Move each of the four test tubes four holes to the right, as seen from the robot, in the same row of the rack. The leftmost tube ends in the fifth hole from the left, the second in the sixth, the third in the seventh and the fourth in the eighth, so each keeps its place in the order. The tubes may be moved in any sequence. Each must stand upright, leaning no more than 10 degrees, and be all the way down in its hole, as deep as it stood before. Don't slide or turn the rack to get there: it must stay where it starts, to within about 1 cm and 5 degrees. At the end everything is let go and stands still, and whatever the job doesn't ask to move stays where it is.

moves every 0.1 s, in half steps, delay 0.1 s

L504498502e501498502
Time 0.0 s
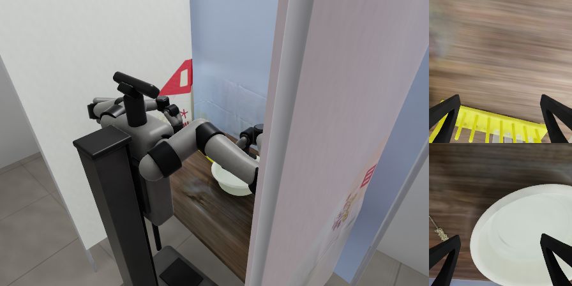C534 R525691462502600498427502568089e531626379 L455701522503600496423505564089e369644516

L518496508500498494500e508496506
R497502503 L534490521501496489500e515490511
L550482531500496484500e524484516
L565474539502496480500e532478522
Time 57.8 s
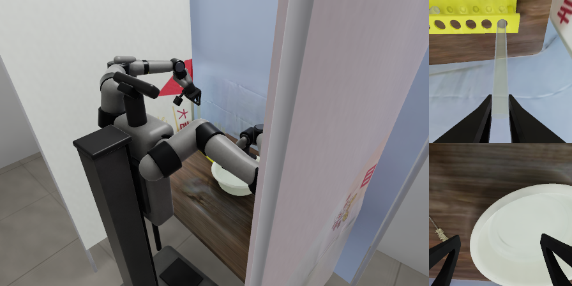C534 R525691463502600499427502568089e531626379 L477667579535590524443500582018e399600521

L500452497
L500468497
L513466478498500501500
L526454462
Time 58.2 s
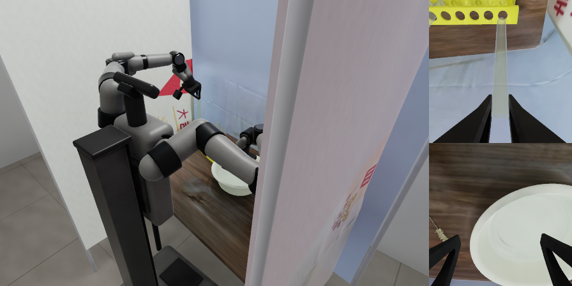C534 R525691463502600499427502568089e531626379 L477659578535590524443500582018e399596519

L530462467501500502500
L526486469
L515506471
L513506473
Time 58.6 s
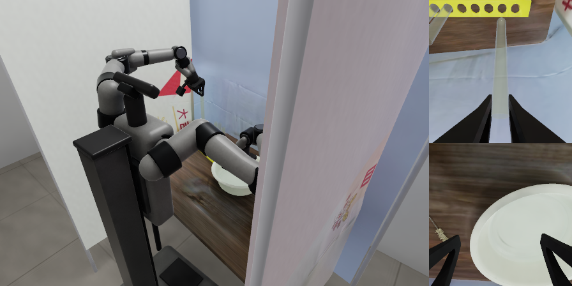C534 R525691463502600499427502568089e531626379 L482653572535591524443500582018e400593518

L517496477500500503500
L520494477
L520500475
L510502484
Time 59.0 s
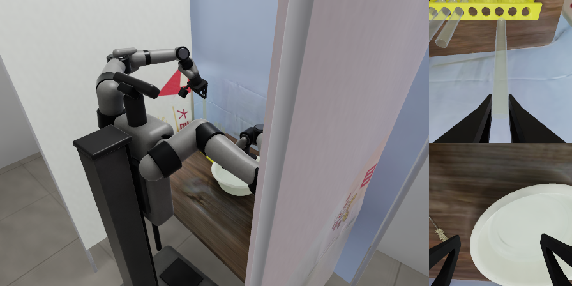C534 R525691463502600499427502568089e531626379 L485653567534591523443500582018e401592518

L514502485
L517502483
L522506476
L522504476
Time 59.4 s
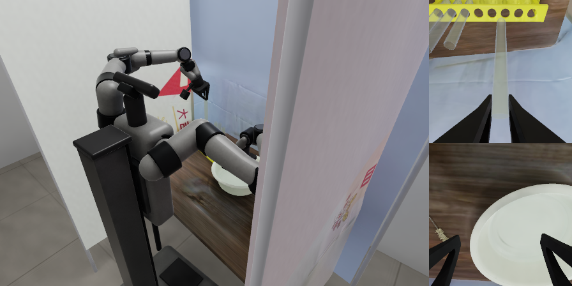C534 R525691463502600499427502568089e531626379 L488654564533591523443500582018e402592517

L517504480
L514504483
L514504483500500503500
L512502487
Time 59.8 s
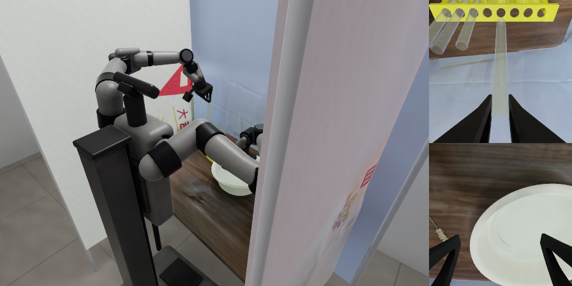C534 R525691463502600499427502568089e531626379 L491655560533592523443500582018e404591517

L509504489
L502508493
L503510492
L505508490
